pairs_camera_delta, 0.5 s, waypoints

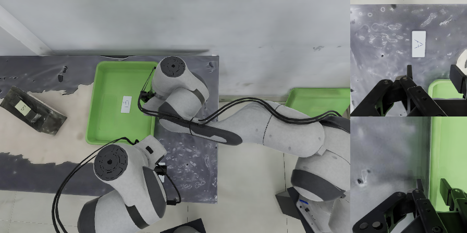R -81 -52 1031, -22 25 94, -97 -13 -20, 29. L -83 172 811, 11 25 96, -99 -2 12, 55. Camera 999, -12 -25 -96

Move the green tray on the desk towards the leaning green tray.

R: position x=-2 y=+1 z=+3 rotation rx=+1.5 ry=-0.4 rz=-0.2 grip=-29 | L: position x=+0 y=+0 z=+0 rotation rx=+0.0 ry=-0.1 rz=+0.0 grip=-1
